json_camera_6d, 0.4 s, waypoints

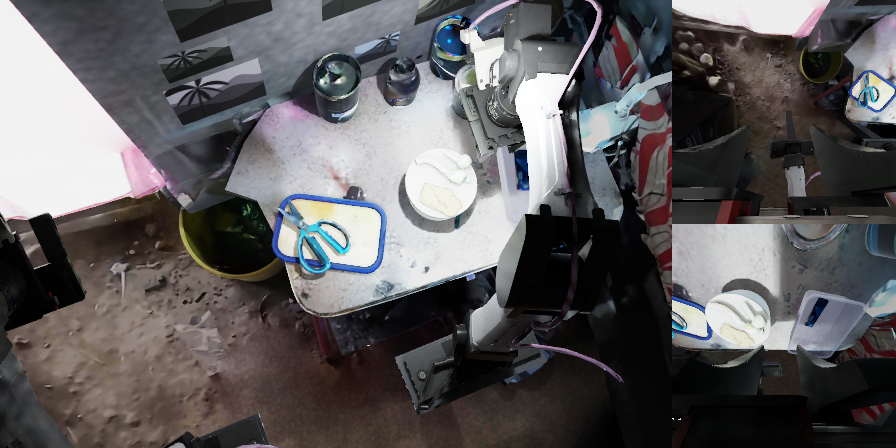R 244 -116 974, -4 13 99, 96 -28 8, 47. L -352 75 744, -18 -23 96, 93 -35 9, 87. Camera 1051, 0 -23 -97
{"right": {"position": [0.244, -0.116, 0.974], "rotation": [-0.293, -0.949, 0.114, 0.955, -0.285, 0.081], "gripper": 0.047}, "left": {"position": [-0.352, 0.075, 0.744], "rotation": [-0.310, -0.908, -0.281, 0.933, -0.347, 0.092], "gripper": 0.087}}

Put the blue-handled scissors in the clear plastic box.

{"right": {"position": [0.099, -0.054, 0.954], "rotation": [-0.486, -0.867, 0.111, 0.872, -0.472, 0.131], "gripper": 0.048}, "left": {"position": [-0.352, 0.075, 0.744], "rotation": [-0.310, -0.908, -0.281, 0.933, -0.347, 0.092], "gripper": 0.087}}
